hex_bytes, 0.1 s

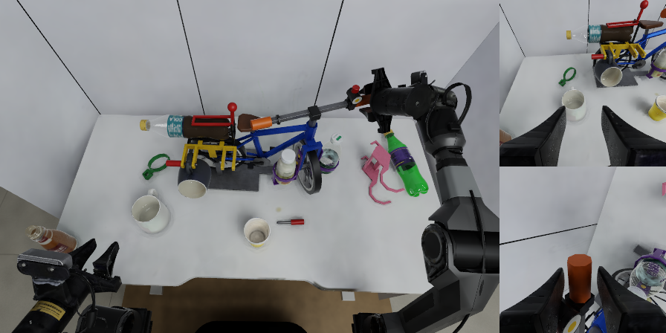R 281 547 495, -19 71 67, 22 70 -68, 37. L -295 558 134, 13 49 86, 99 -1 -14, 40. Camera 850, -1 87 49, 100 1 0

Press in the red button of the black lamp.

81F8027698058147FF9EA8008008008008008009A1
